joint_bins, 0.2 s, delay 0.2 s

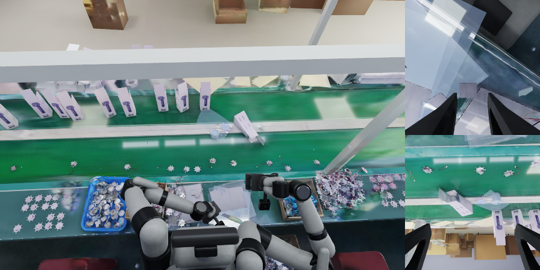R joints 48 76 110 -141 20 -67 -90, 281 -253 311, 57 1 -82, 1 100 2, 89. L joints -59 22 -105 -124 -32 48 -64, 199 -41 26, -1 2 -100, -57 82 2, 31. Camera -117 23 1246, 56 -4 -83, -4 -100 2

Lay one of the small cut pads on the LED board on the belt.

128 128 128 128 128 128 128 253 129 127 127 130 127 127 129 87
